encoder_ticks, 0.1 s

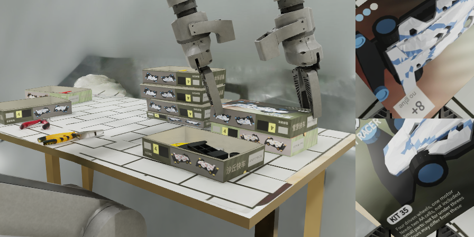R joints 31 -32 -132 -58 1 19 57, 662 -328 85, 19 -19 -96, 69 73 -1, 46. L joints -18 5 99 -64 -119 59 28, 553 -127 82, 22 -23 -95, -71 -70 0, 46. Camera -221 -655 267, 74 63 -22, 65 -76 0
2399,1687,543,1386,2063,2269,2694,46,1845,2100,3179,1315,695,2718,2365,46

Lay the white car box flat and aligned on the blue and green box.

2400,1683,541,1394,2057,2284,2683,68,1843,2118,3177,1287,683,2714,2381,68
